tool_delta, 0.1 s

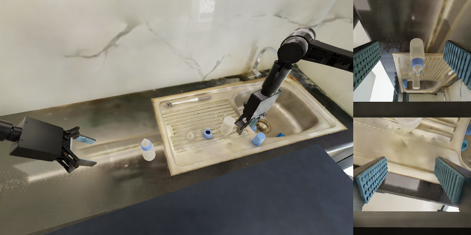R 286 582 390, -1 100 0, 87 0 49, 62. L -283 524 252, 51 84 17, -31 0 95, 77. Base. Head -17 53. Camera 709, 0 79 61, 100 0 0

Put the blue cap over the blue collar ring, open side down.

R483545515500500510502 L500500500500500500501
